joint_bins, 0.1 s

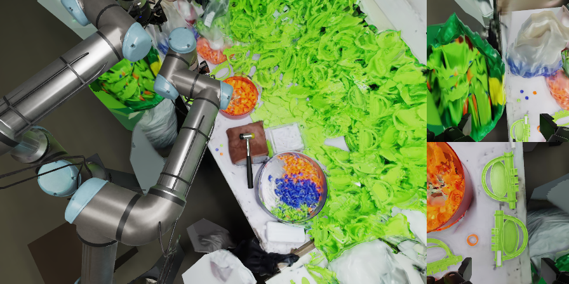R joints 129 -40 52 -102 -90 -45, 546 361 96, 0 0 -100, -99 11 0, 87. L joints 104 -85 91 -96 -90 111, 481 508 274, -1 0 -100, 99 -12 -1, 87. Camera 408 -39 1121, 9 15 -99, 86 -51 0

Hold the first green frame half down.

done
